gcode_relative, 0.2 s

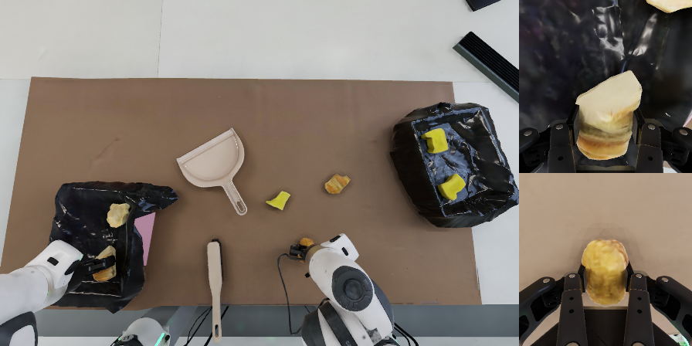R 331 -162 28, 0 0 -100, -19 -98 0, 42. L 308 444 101, -1 0 -100, 26 -97 -1, 50. Camera 474 6 761, 14 -2 -99, 0 -100 2

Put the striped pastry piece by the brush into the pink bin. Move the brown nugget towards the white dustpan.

T1 G91 G1 X-0.1 Y-0.8 Z8.7 A0.0 B0.0 C0.0 S59.3
T2 G91 G1 X-0.1 Y-1.1 Z8.5 A0.0 B0.0 C0.5 S67.4
